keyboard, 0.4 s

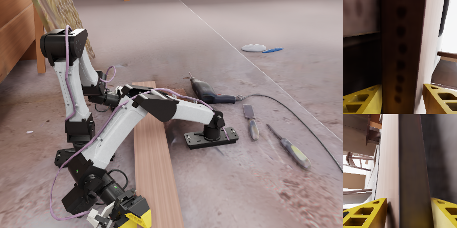R -71 579 326, 71 28 -64, -41 91 -6, 42. L -159 584 883, 85 45 27, 43 -89 14, 41. Camera 632, 0 58 82, 100 0 0

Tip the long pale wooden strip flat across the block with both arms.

R> d1 f6 s1 x6 L> a1 f5 w2 x5
